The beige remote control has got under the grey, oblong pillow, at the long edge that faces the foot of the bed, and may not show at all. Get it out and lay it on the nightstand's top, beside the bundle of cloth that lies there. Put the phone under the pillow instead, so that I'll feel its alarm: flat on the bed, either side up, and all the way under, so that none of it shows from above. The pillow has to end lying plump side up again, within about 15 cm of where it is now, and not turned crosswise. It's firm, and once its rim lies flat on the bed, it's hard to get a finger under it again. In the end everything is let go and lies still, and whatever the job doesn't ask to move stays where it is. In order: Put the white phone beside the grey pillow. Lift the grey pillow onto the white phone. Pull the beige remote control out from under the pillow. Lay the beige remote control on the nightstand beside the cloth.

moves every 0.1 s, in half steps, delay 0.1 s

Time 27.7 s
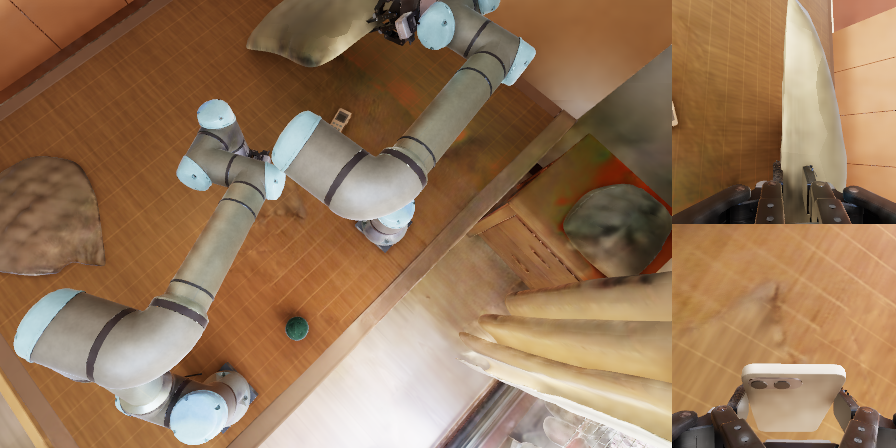C576 R440750343507598482468485406072 L521693436432563536456424548017

R548520622525542488490
R553524635529548489490
R558528645531552489490
R563530651535556491490
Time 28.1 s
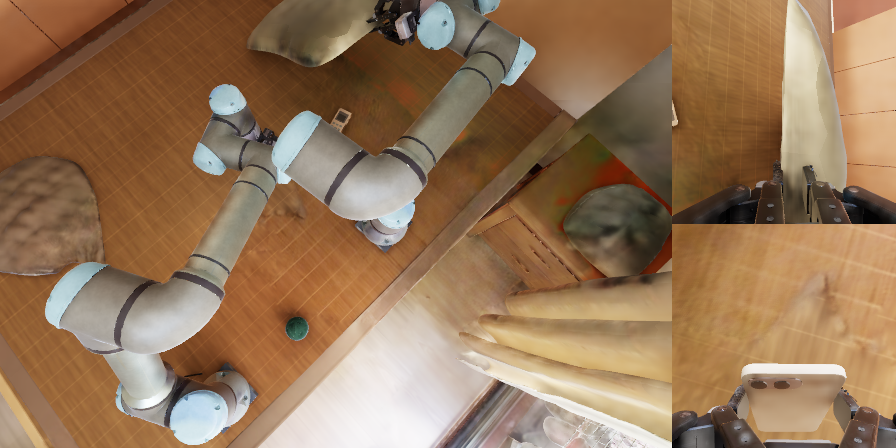C576 R449754367511599497442504418072 L521693436432563536456424548017

R565534656537558492490
R567536656540560496490
R567538654542560498490
R567536648544560502490
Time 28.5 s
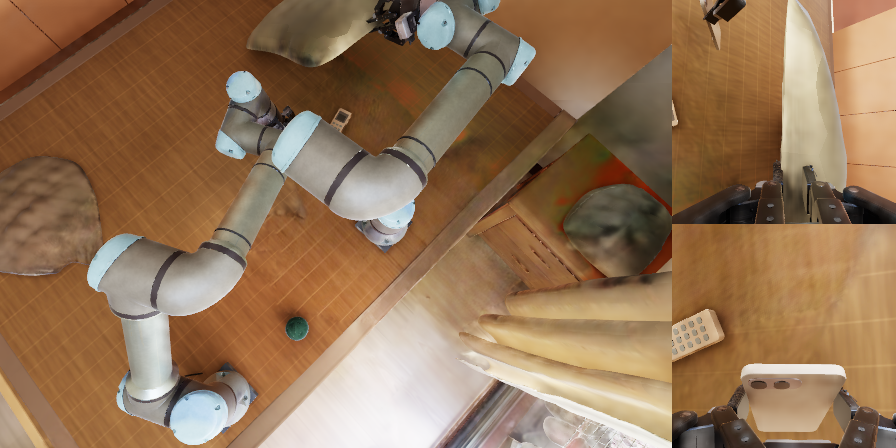C576 R460760395517597516418523448072 L521693436432563536456424548017

R566538640545560504490
R565538632547560507490
R562538623545558510490
R559536611545554512490
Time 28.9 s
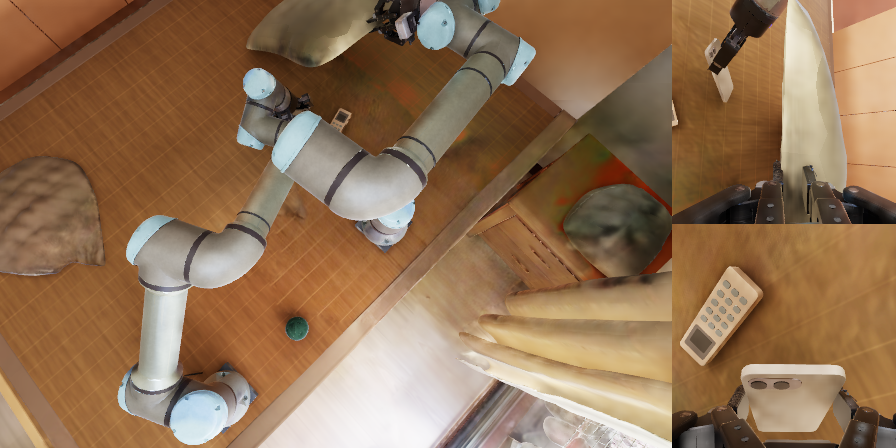C576 R471767420524590536405529490072 L521693436432563536456424548017

R554534597544550514490
R548534584544546514490
R543530572540542516490
R538528561538538514490
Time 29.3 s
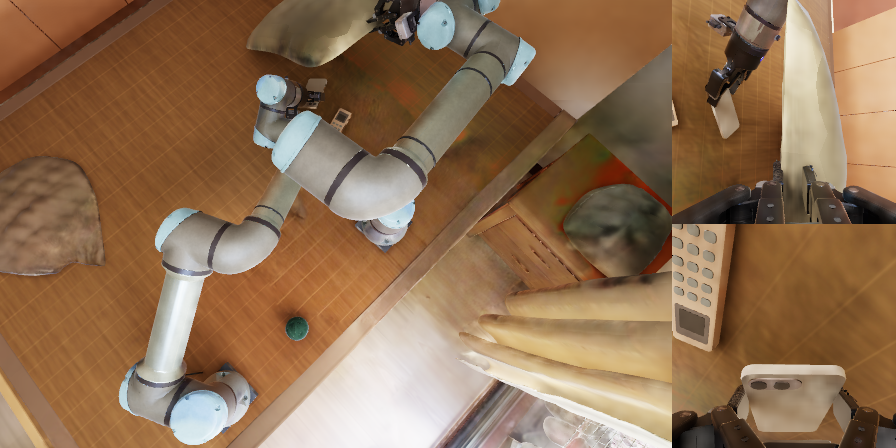C576 R480773436529581551405519525072 L521693436432563536456424548017

R533524551534534515490
R528522539529528513490
R523516528523522512490
R518512518517514508490
